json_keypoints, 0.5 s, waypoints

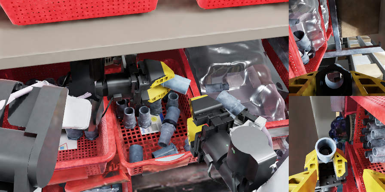R 356 -130 178, 97 22 -9, -9 0 -100, 55. L 437 -91 199, 5 -100 -6, -13 -6 99, 33. Camera -76 50 738, 66 -12 -74, -17 -98 0
{"right": {"points": [239.8, -156.4, 188.2, 359.7, -130.4, 215.1, 353.2, -130.4, 140.9]}, "left": {"points": [430.6, 28.6, 205.9, 433.2, -92.7, 225.7, 440.0, -89.4, 172.8]}}

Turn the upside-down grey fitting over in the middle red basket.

{"right": {"points": [251.2, -151.1, 189.7, 371.5, -130.5, 219.7, 366.2, -126.1, 145.5]}, "left": {"points": [427.8, 37.3, 191.7, 433.3, -83.4, 206.8, 432.3, -81.7, 166.1]}}
